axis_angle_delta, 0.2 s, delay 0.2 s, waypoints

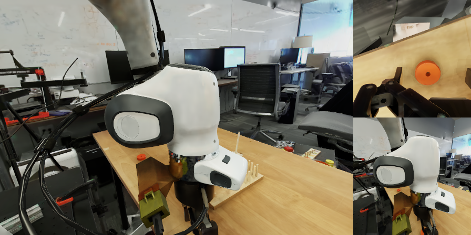R 373 -141 20, 0 0 -100, 31 95 0, 84. Camera 212 -358 371, 49 82 -30, 84 -53 -6

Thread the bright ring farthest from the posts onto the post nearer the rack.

position: 0.5 -0.3 -0.2; rotation: 0.42 0.25 -0.87 0.3; gripper: 8.4
